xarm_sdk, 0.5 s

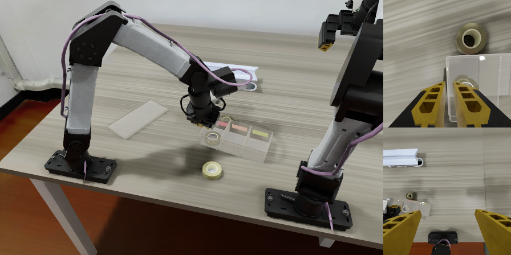R 272 -352 318, 47 1 -88, 1 -100 -1, 94. L 225 -13 45, 33 -6 -94, -21 -98 -1, 12. Camera -412 -124 608, 73 18 -66, 23 -97 -1
right.set_servo_cartesian([272.2, -351.7, 318.2, -179.6, -27.9, 0.1])
right.set_gripper_position(850)
left.set_servo_cartesian([225.2, -12.9, 44.5, -179.5, -19.5, -12.1])
left.set_gripper_position(112)

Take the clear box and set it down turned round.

right.set_servo_cartesian([259.5, -302.2, 295.4, -181.2, -25.9, 14.9])
right.set_gripper_position(780)
left.set_servo_cartesian([223.6, -12.9, 56.2, -179.5, -19.5, -12.1])
left.set_gripper_position(0)
